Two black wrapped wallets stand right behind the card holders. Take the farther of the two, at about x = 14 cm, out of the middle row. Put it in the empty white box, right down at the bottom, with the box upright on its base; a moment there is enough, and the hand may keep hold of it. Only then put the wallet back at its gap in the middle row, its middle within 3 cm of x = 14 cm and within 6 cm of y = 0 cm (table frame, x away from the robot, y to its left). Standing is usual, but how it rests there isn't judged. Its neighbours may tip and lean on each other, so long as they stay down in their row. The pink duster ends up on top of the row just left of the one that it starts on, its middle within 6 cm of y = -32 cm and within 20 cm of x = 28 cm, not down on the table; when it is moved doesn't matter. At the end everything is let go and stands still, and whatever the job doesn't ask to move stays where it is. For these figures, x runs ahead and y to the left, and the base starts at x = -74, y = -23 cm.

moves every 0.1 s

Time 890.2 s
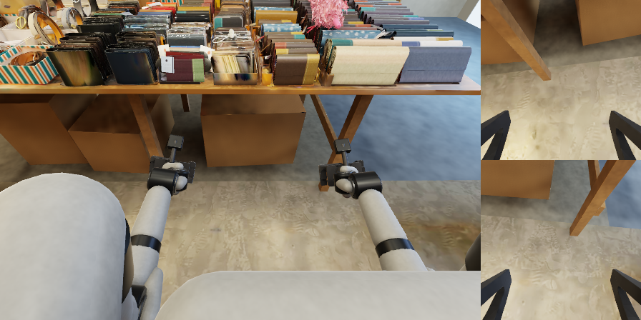C547 R586658388511565575598482502089e577606270 L448656388487564576598522499089e458606270

R500493500e500493500 L500493500e500493500 B500500498
R500487500e499486500 L504487500e501486500
R500481500e499481500 L504481500e501481500
R500479500e500479500 L502479500e500479500
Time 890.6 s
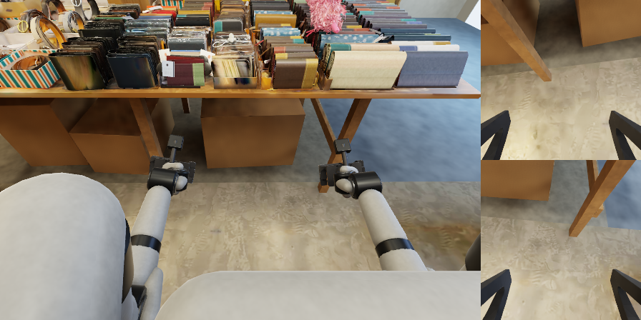C547 R585652384511565575598482501089e576601266 L447651385487564576598522499089e457600266

R500479500e500478500 L502478500e500478500
R500478500e500478500 L503478500e500478500
R500478500e500478500 L503478500e500478500
R500478500e500478500 L502478500e501478500
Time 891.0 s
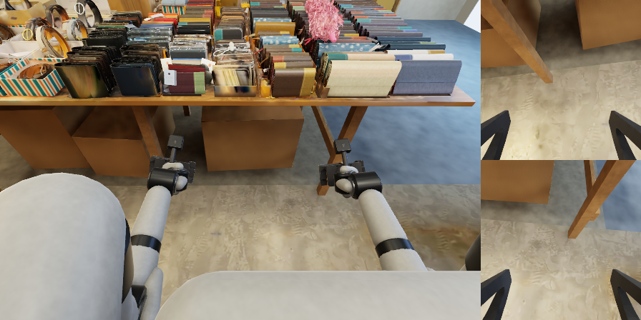C548 R584658380511565575598482501089e574606262 L446656382488564576598522498089e455606263

R500478499e500478500 L502478500e501478500
R500479499e499478500 L503479500e500478500
R500479500e499478500 L502479500e500478500
R500478500e500478501 L502478500e500478500
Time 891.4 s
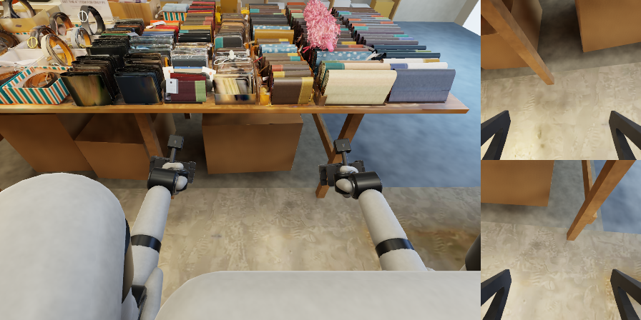C547 R584657390511565575598482501089e575605272 L446655391487564576598522498089e456605272

R500478500e500478500 L503479500e500478500
R501478500e500478500 L503478500e501478500
R500479500e499478500 L502479500e501478500
R500479500e499478500 L502478500e500478500
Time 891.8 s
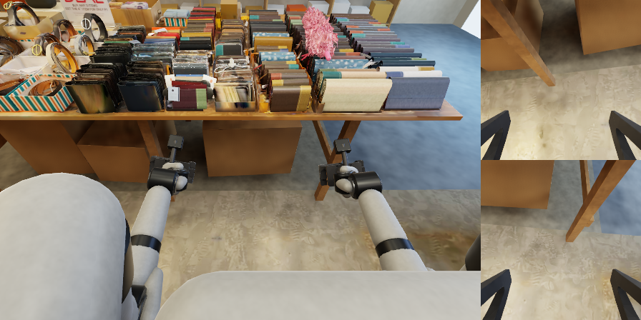C548 R585662382510565575598482502089e576610264 L446660381486564576598522499089e458610263

R500478500e500478500 L502478500e500478500
R500478500e500478500 L502478500e500478500
R500478500e500478500 L503478500e501478500
R500479500e500478500 L503478500e501478500
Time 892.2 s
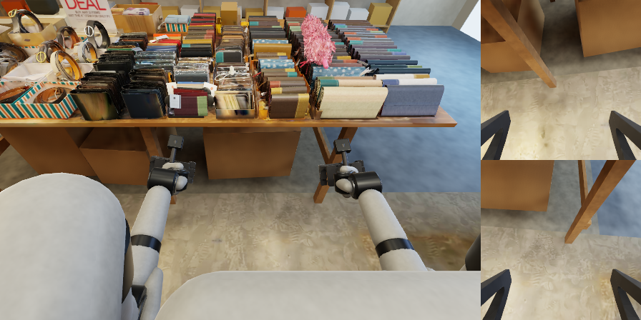C546 R584654387510565575598482502089e576603268 L446652386487564576598522499089e457602268

R500479500e500478500 L503479500e500478500
R500479499e499479500 L502479500e500478500
R500479499e499479500 L502478500e500478500
R500478500e500478500 L503478500e501478500
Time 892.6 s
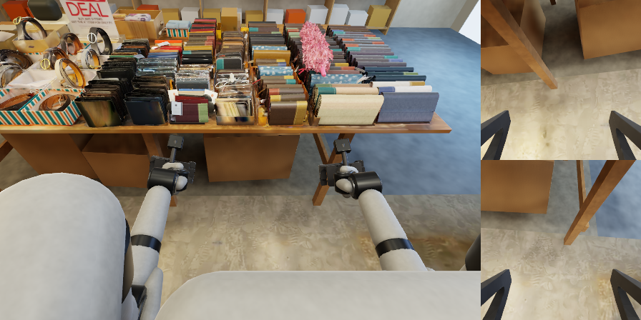C547 R584655385511565575598482501089e574603266 L445653385487564576598522498089e456603267

R500478500e500478501 L503478501e501478501
R500478500e500478500 L503478500e500478500
R500478500e499478500 L502479500e500478500
R500479500e499478500 L502479500e500478500
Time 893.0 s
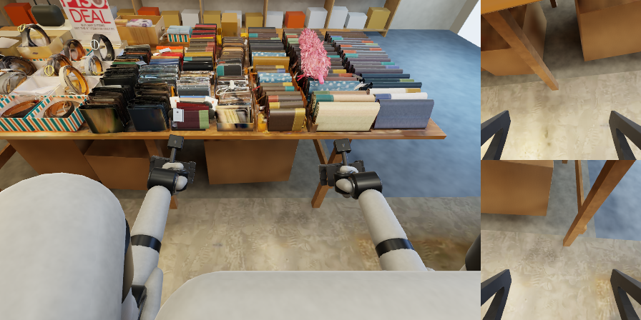C547 R583656384511565575598482502089e573604266 L444654384487564576598522499089e455604266

R500479500e500478500 L502479500e500478500
R500478500e500478500 L502479499e501478500
R501478500e500478500 L502479500e501478500
R500478500e500478500 L503478500e500478500
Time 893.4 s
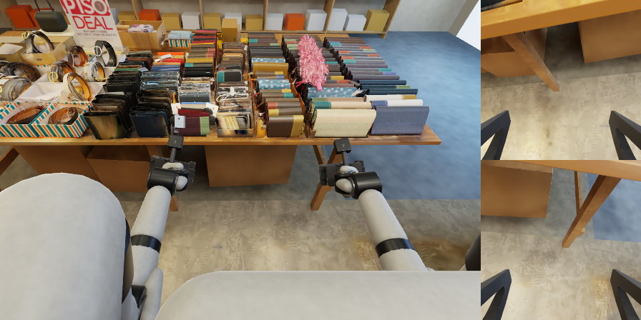C547 R585652382511565575598482501089e576600264 L447650383487564576598522499089e458600264

R500478500e500478500 L503479500e500478500
R500479499e499478500 L503479500e500478500
R500479500e499478500 L502478500e501478500
R500478500e500478500 L502479499e501478500
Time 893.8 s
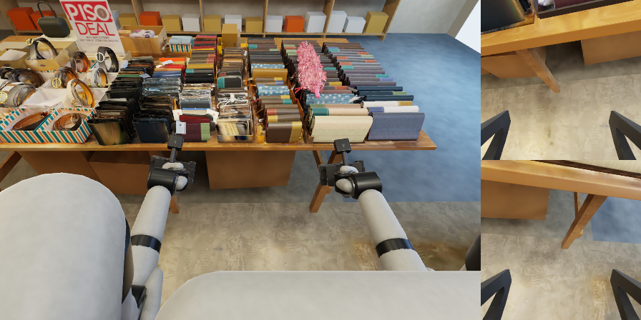C547 R586653386511565575598482501089e576602267 L448651387487564576598522498089e458601268

R500478500e500478500 L503479500e500478500
R501485499e500484500 L502484500e500484500
R500491500e500491500 L502491500e500491500
R500497500e499496500 L503497500e501496500
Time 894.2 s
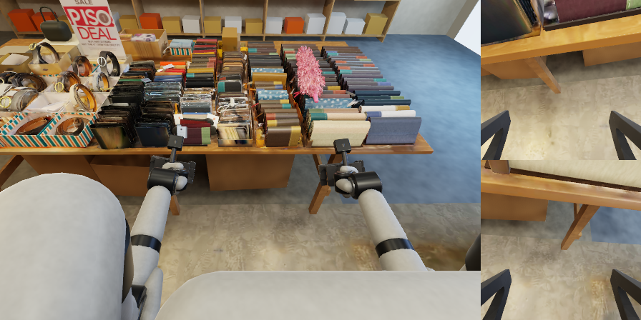C547 R580653383511565575598482502089e571602265 L442652384487564576598522499089e452601265

Re499498500 L502498500e501498500
Re499498500 L502499500e501498500
Re499498500 L503499501e501498501
L502498501
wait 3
R508493497499501501500 L501496497498503499500
R516486494498501503500 L503493494495506499500
R532471490497501506500 L504487488490511498500
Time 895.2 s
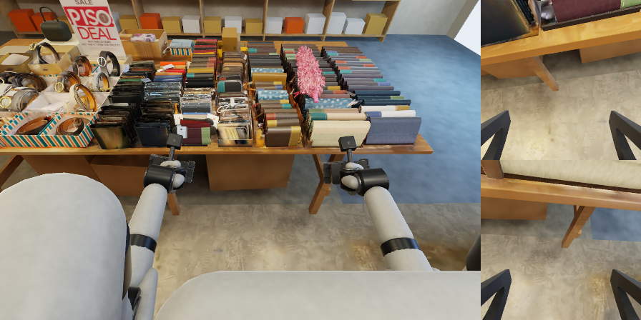C547 R582651383510566574599484501089e572602265 L442650383490566574598521495089e451601264

R544463484495502507500 L508484483486516497500
R552455482495503507500 L507475483486519497500
R550452482495502509500 L507474481485520497500
R550449482495501507500 L515475477484520497500
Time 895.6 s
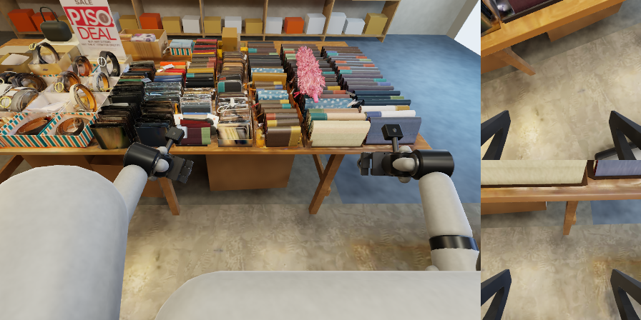C547 R605633374503574567600498497089e585597262 L447642374514582556593509464089e435592265

R551444485496501504500 L521474475483520498500
R548442486496501501500 L532473475487521503500
R547442485495501500500 L534472476491522508500
R546441485496500499500 L543473474493523509500
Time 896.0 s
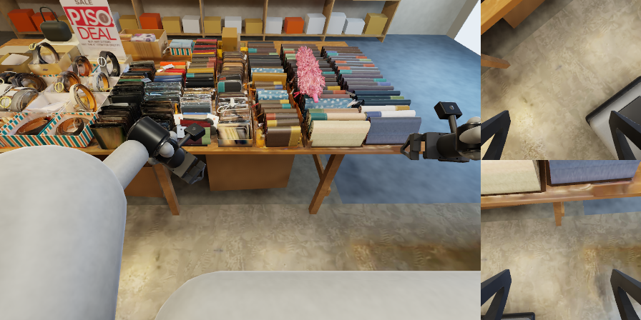C547 R624611367502579562600501495089e599585263 L463633363525591533576502436089e425578271

R547441486497501499500 L545473474494523511500
R541452486496501499500 L552470474495523512500
R533460488497500500500 L556468475495523512500
R522472492498500500500 L559466477496523511500
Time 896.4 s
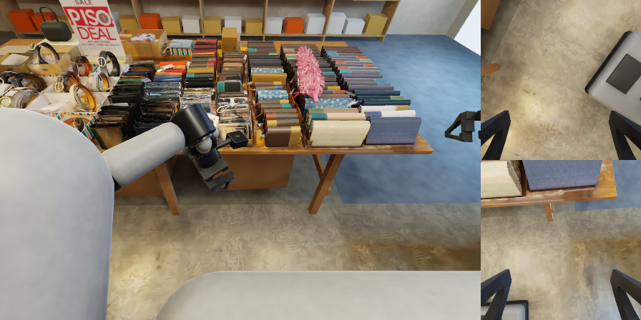C547 R640593362503581558600500494089e609571263 L485625349518597515550504413089e427564283

R516481495 L563465478496523510500
R504491499 L560468478496522510500
R501496499 L560469478497522510500
R499498500e504492498 L551473481497519509500
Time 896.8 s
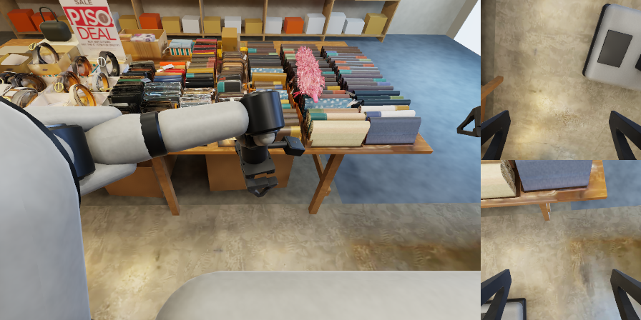C547 R642590361503582558600500494089e612568263 L510614339507600504519502402089e441548298

R499498500e504492498 L543477483497515507500e542459523
R504497500 L527485489498509505500
R502500500 L518490496501506503500
L508496499500503502500
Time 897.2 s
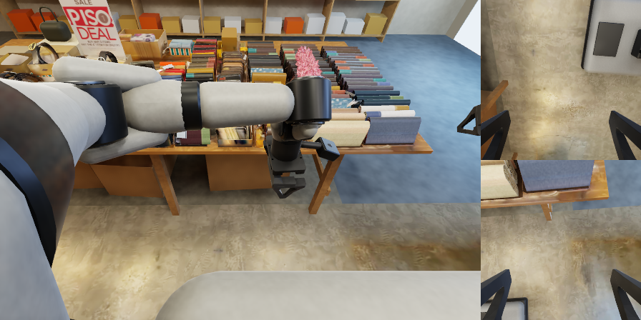C547 R642590361503582558600501494089e612566262 L520609335501600501508501400089e452539304

L502499499
hold
hold
hold
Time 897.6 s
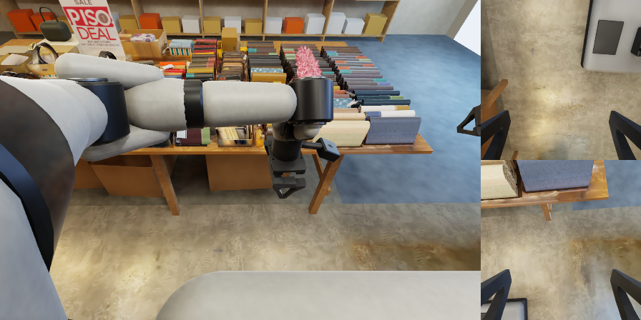C547 R642590361503582558600500494089e612566262 L520609335500600500507500400089e453538304

hold
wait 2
B504503500
B508505500
B513508500
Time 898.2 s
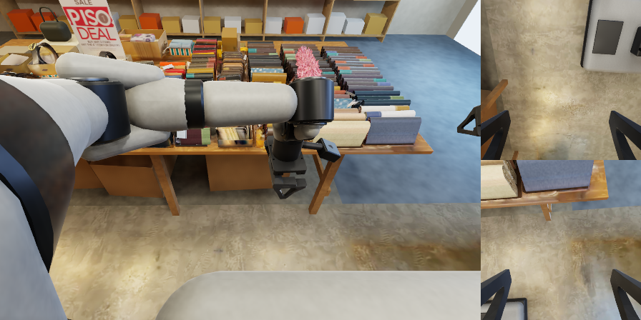C547 R649593361504582558600500494089e619569262 L528612335500600500506500400089e460541305

B516509500
B517510500
B517510500
B517510500
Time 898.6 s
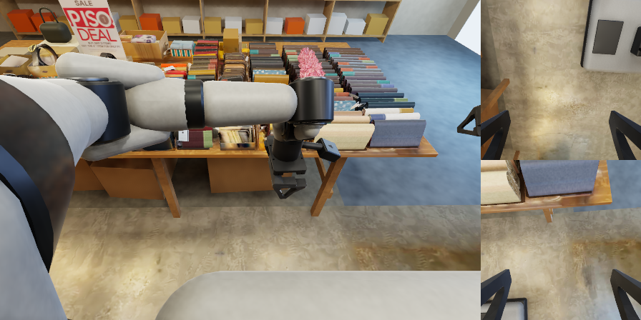C547 R649592363503582558600500494089e619568264 L528611337500600500507500400089e460540306

B517510500
B517510500
B517511500
B517511500
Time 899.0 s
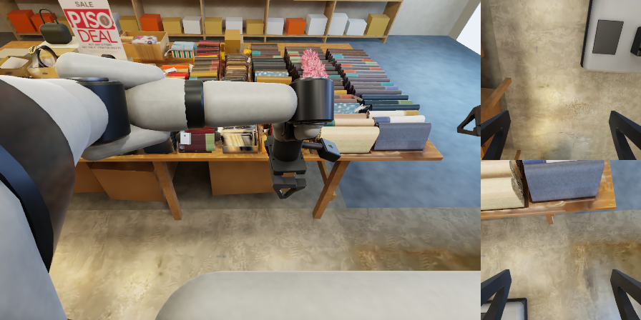C546 R645590364504582558600500493089e614566265 L523609339500600500506500400089e455537309

B517511500
B517510500
B517510500
B517510500
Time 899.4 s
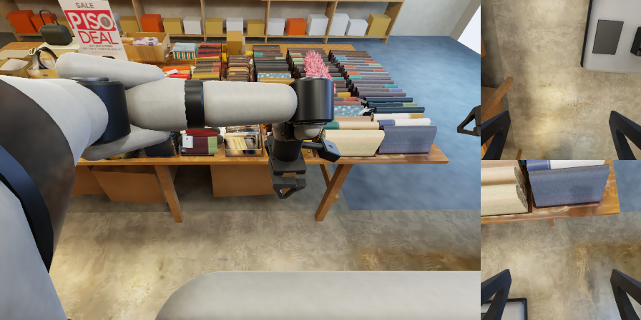C547 R647593363504582558600500493089e617569264 L525612338500600500506500400089e457540308

B517510501
B517510500
B517510500
B517510500
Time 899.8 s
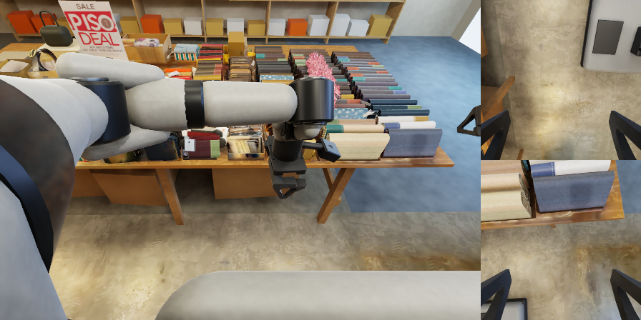C547 R644590366502582558600500495089e616567266 L523610338500600500508500400089e456538307

B517510500
B518510500
B518510500
B518511500
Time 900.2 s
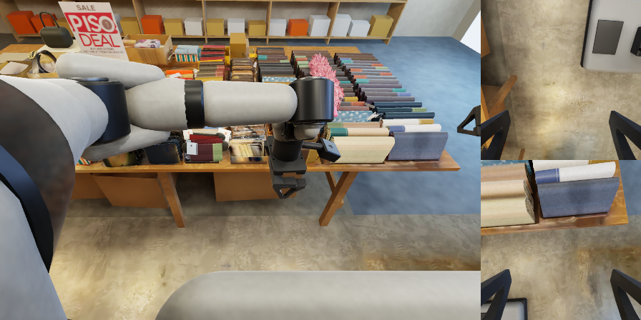C548 R644593362503582558600500494089e614569263 L522612337500600500506500400089e454540306

B517511500
B517511500
B517510500
B517510500
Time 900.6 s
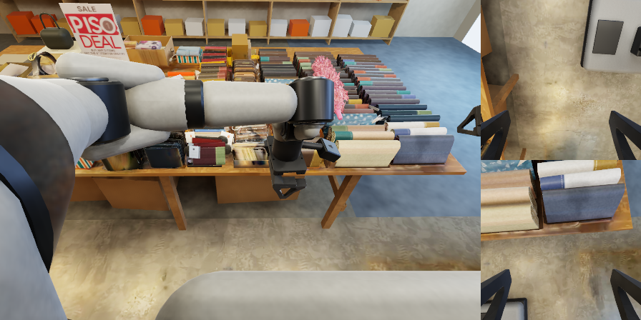C547 R650592358504582558600500494089e620568259 L529611333500600500506500400089e461540302

B517510501
B517510501
B517510500
B517510500
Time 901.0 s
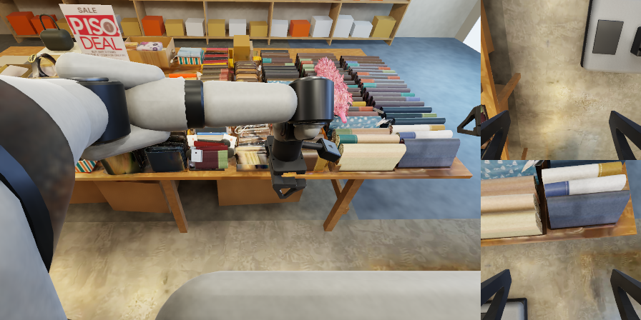C547 R646593361504582558600500493089e615569262 L524612336500600500506500400089e456541306

B517510500
B517510500
B517510500
B517510500
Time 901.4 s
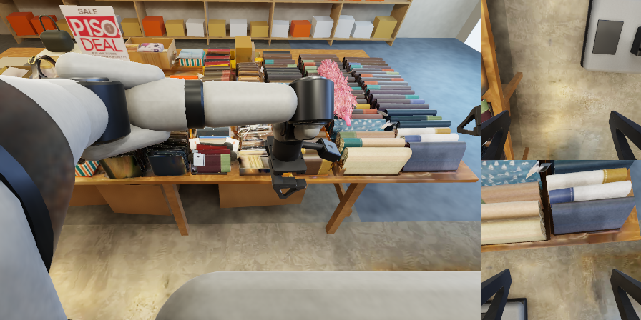C547 R644592365503582558600500495089e615568265 L523611337500600500508500400089e455540306

B517511500
B517511500
B517511500
B517510500
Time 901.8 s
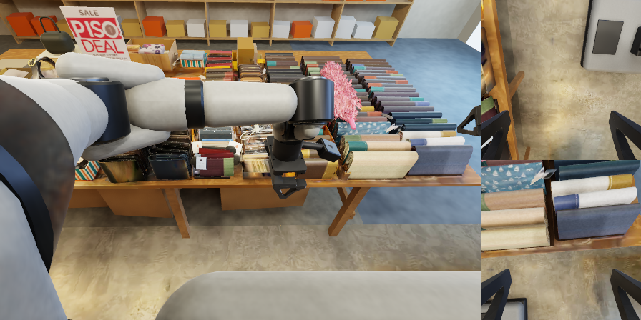C546 R642592364503582558600500494089e612568265 L520611338500600500507500400089e453540307

B517510500
B517510501
B517510500
B517510500
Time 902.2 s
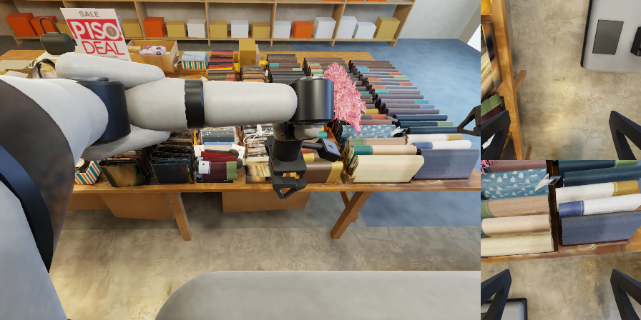C547 R643591364503582558600500495089e614567264 L521610336500600500508500400089e454539305

B518510500
B518510500
B517510500
B517510501
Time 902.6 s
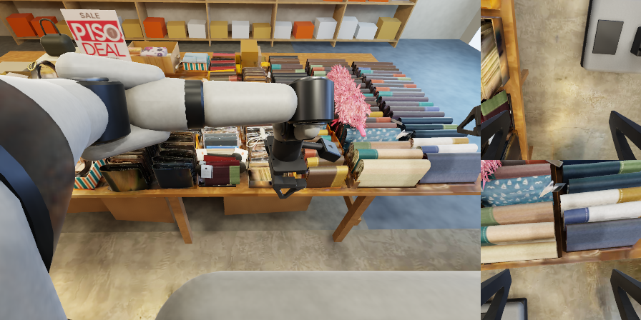C547 R646594365504582558600500492089e614570266 L524613341500600500505500400089e456542311

B517510501
B517510500
B517511500
B517511500
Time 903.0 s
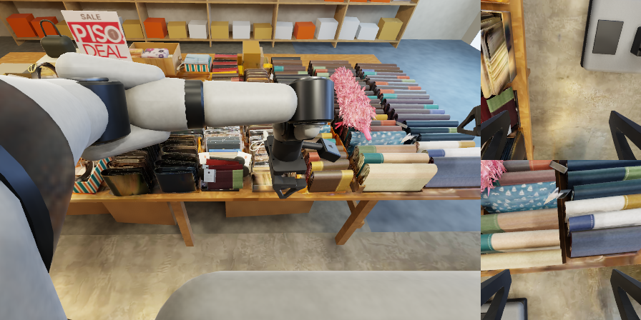C547 R646593362503582558600500494089e616570263 L524613336500600500506500400089e456541306

B517511500
B517510500
B517510500
B517510501
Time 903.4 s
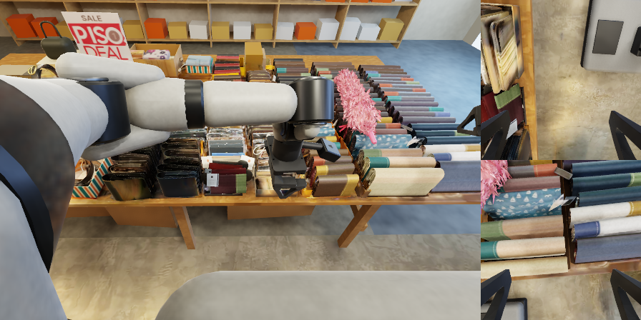C547 R644591364503582558600500494089e614567265 L523610338500600500506500400089e455539308

B517510501
B517510500
B517510500
B517510501
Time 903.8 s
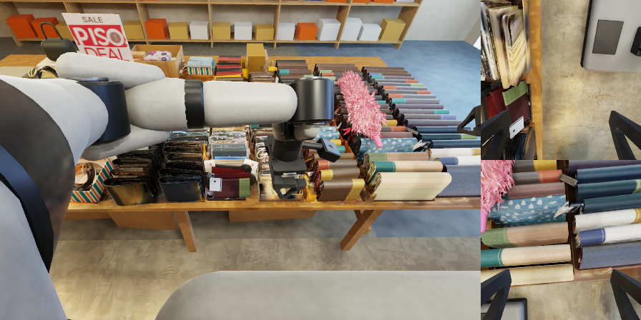C547 R642589364503582558600500494089e613565265 L521608337500600500507500400089e453537307

B517510500
B517510500
B518511500
B518511500
